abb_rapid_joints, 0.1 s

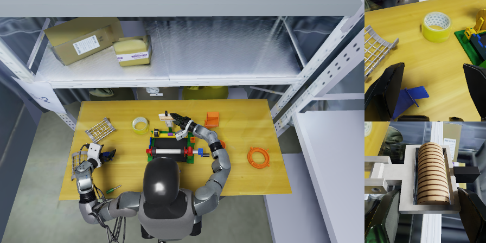R joints -71 -40 41 37 -38 -40 -2, 413 -7 214, 52 85 -8, -1 10 99, 53. L joints 5 58 53 -22 -42 61 -49, 255 300 176, 79 -34 -51, -37 -93 4, 63. Camera -82 -38 1116, 46 -2 -89, 0 -100 2
T_ROB_R: MoveAbsJ [-71.3,-39.5,40.6,36.8,-37.6,-39.6,-2.2], vmax, fine, tool0;
T_ROB_R: g_MoveTo 52.9;
T_ROB_L: MoveAbsJ [5.2,58.0,53.0,-22.2,-41.8,61.2,-48.9], vmax, fine, tool0;
T_ROB_L: g_MoveTo 63.4;

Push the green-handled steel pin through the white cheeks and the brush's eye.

T_ROB_R: MoveAbsJ [-71.3,-39.5,40.7,36.8,-37.6,-39.7,-2.2], vmax, fine, tool0;
T_ROB_R: g_MoveTo 12.5;
T_ROB_L: MoveAbsJ [5.9,58.1,53.1,-22.1,-41.4,60.5,-49.6], vmax, fine, tool0;
T_ROB_L: g_MoveTo 60.7;
